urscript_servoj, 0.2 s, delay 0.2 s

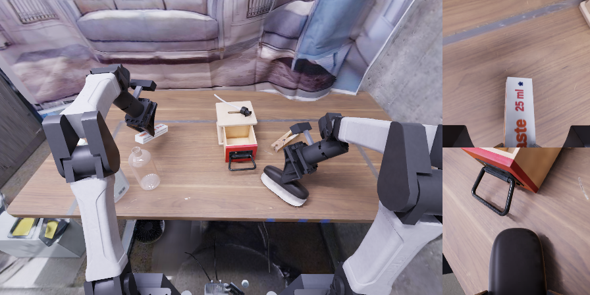R joints -6 106 71 -47 -41 -37, 331 -192 55, 17 64 -75, 60 -67 -44, 68. L joints 10 133 130 -67 19 26, 491 297 108, 37 -27 -89, -36 -92 14, 32. Camera -66 20 618, 69 1 -72, 1 -100 -1
servoj([-0.1058, 1.8447, 1.2401, -0.8270, -0.7177, -0.6429]) # right
rq_move(21) # right
servoj([0.1728, 2.3233, 2.2616, -1.1673, 0.3370, 0.4526]) # left
rq_move(146) # left

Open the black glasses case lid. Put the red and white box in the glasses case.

servoj([-0.2519, 1.9390, 1.2807, -0.8637, -0.9571, -0.4774]) # right
rq_move(43) # right
servoj([0.0137, 2.1291, 2.0704, -1.1310, 0.1603, 0.1839]) # left
rq_move(167) # left
